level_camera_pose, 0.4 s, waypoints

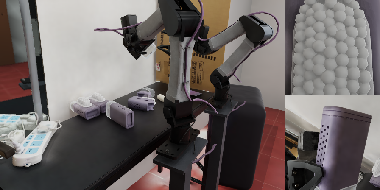R 97 133 1167, -98 -13 -15, -19 84 51, 90. L 14 155 1118, 34 22 91, 67 -74 -8, 72. Camera 447, 0 34 94, 100 0 0
R524533542402487485481584551090 L503539529534522591567426492072

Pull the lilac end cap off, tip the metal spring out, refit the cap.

R520544536403507477482542589090 L499553520538534586592474469052
